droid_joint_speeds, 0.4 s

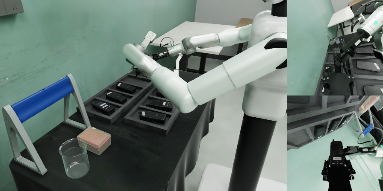R joints 54 51 -70 -96 -77 -5 14, 586 -87 210, 78 55 -31, -33 78 53, 54. L joints -55 13 45 -64 -1 13 -54, 590 -52 200, 33 -79 -52, -92 -16 -34, 51. Camera 46 928 650, 41 -76 -50, -88 -47 0

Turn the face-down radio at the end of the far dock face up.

[-0.05, -0.01, 0.07, 0.00, 0.29, 0.04, 0.04, 0.42, 0.12, 0.21, -0.14, -0.34, -0.12, 0.26, -0.02, 0.26]
